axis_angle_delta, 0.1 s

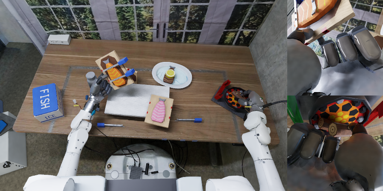R 504 -550 91, 49 22 -84, -39 92 2, 23, tips -54 -144 235, -54 -178 235, -25 -143 134, -4 -144 128, 9 -151 122. L 544 160 255, 14 -71 69, 81 -32 -49, 8, tips -75 150 218, -74 165 219, -40 140 131, -21 144 128, -4 149 121. Camera -2 -2 986, 50 -2 -86, -1 -100 1

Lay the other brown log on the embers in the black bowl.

right position: 0.2 0.1 -0.7; rotation: 0.19 -0.50 0.85 0.1; gripper: 0.0; thumb: 0.0 0.0 0.0; index: 0.0 0.1 0.0
left position: 0.0 0.0 0.0; gripper: 0.0; thumb: 0.0 0.0 0.0; index: 0.0 0.0 0.0; ring: 0.0 0.0 0.0; little: 0.0 0.0 0.0
